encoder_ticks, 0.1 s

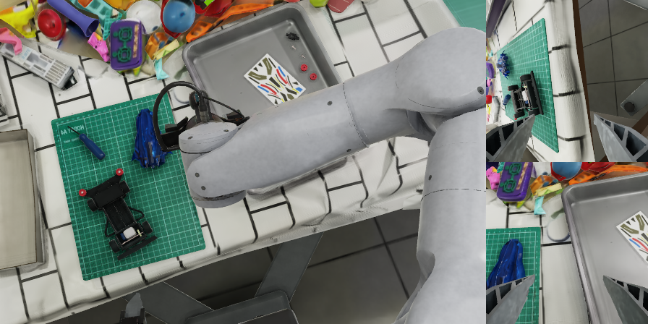R joints -10 -61 -25 -110 133 -14 -70, 405 -44 104, 50 -5 -86, -9 -100 0, 66. L joints 165 -82 -83 -128 95 2 -5, 145 149 43, 73 -13 -67, -66 12 -74, 58. Camera 95 -18 1105, 22 -7 -97, -29 -96 0
1931,1348,1767,796,3562,1886,1249,66,3928,1112,1103,588,3124,2070,1992,58

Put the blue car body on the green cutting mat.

1957,1383,1751,761,3567,1886,1258,66,3928,1112,1103,588,3124,2070,1992,58
